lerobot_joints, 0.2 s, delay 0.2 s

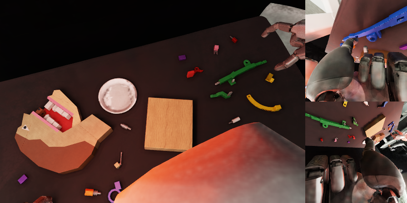R joints 100 -90 -23 94 -84 5 15, 416 -415 203, 10 41 -91, -97 24 0, 94, tips -68 -39 197, -71 -153 197, -28 -77 96, -8 -81 89, 9 -88 81. L joints 68 -102 -20 111 -110 -20 11, 250 349 51, 1 -27 -96, 100 -6 3, 30, tips -52 74 195, -52 114 196, -29 79 95, -10 81 92, 9 87 82. Camera 186 62 801, 34 -14 -93, -37 -93 0
{"right_j1.pos": 99.5, "right_j2.pos": -89.9, "right_j3.pos": -22.8, "right_j4.pos": 93.9, "right_j5.pos": -84.2, "right_j6.pos": 5.1, "right_j7.pos": 14.6, "right_grip.pos": 100, "right_thumb_x.pos": -68.1, "right_thumb_y.pos": -38.9, "right_thumb_z.pos": 196.8, "right_index_x.pos": -71.1, "right_index_y.pos": -152.9, "right_index_z.pos": 197.2, "right_middle_x.pos": -28.1, "right_middle_y.pos": -76.6, "right_middle_z.pos": 96.3, "right_ring_x.pos": -8.0, "right_ring_y.pos": -81.2, "right_ring_z.pos": 89.5, "right_little_x.pos": 9.5, "right_little_y.pos": -88.5, "right_little_z.pos": 80.7, "left_j1.pos": 68.1, "left_j2.pos": -102.2, "left_j3.pos": -20.4, "left_j4.pos": 111.2, "left_j5.pos": -110.4, "left_j6.pos": -20.3, "left_j7.pos": 10.6, "left_grip.pos": 31, "left_thumb_x.pos": -51.9, "left_thumb_y.pos": 74.2, "left_thumb_z.pos": 194.8, "left_index_x.pos": -52.2, "left_index_y.pos": 113.9, "left_index_z.pos": 195.8, "left_middle_x.pos": -28.7, "left_middle_y.pos": 78.7, "left_middle_z.pos": 95.3, "left_ring_x.pos": -9.7, "left_ring_y.pos": 80.8, "left_ring_z.pos": 91.6, "left_little_x.pos": 8.8, "left_little_y.pos": 87.5, "left_little_z.pos": 81.6}

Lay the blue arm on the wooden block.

{"right_j1.pos": 99.5, "right_j2.pos": -89.9, "right_j3.pos": -22.8, "right_j4.pos": 93.9, "right_j5.pos": -84.2, "right_j6.pos": 5.1, "right_j7.pos": 14.6, "right_grip.pos": 100, "right_thumb_x.pos": -68.1, "right_thumb_y.pos": -38.9, "right_thumb_z.pos": 196.8, "right_index_x.pos": -71.1, "right_index_y.pos": -152.9, "right_index_z.pos": 197.2, "right_middle_x.pos": -28.0, "right_middle_y.pos": -76.6, "right_middle_z.pos": 96.3, "right_ring_x.pos": -8.0, "right_ring_y.pos": -81.2, "right_ring_z.pos": 89.5, "right_little_x.pos": 9.5, "right_little_y.pos": -88.5, "right_little_z.pos": 80.7, "left_j1.pos": 67.2, "left_j2.pos": -101.5, "left_j3.pos": -21.5, "left_j4.pos": 111.0, "left_j5.pos": -111.9, "left_j6.pos": -21.9, "left_j7.pos": 10.2, "left_grip.pos": 32, "left_thumb_x.pos": -51.9, "left_thumb_y.pos": 74.2, "left_thumb_z.pos": 194.8, "left_index_x.pos": -52.2, "left_index_y.pos": 113.9, "left_index_z.pos": 195.8, "left_middle_x.pos": -28.7, "left_middle_y.pos": 78.7, "left_middle_z.pos": 95.3, "left_ring_x.pos": -9.7, "left_ring_y.pos": 80.8, "left_ring_z.pos": 91.6, "left_little_x.pos": 8.8, "left_little_y.pos": 87.5, "left_little_z.pos": 81.6}
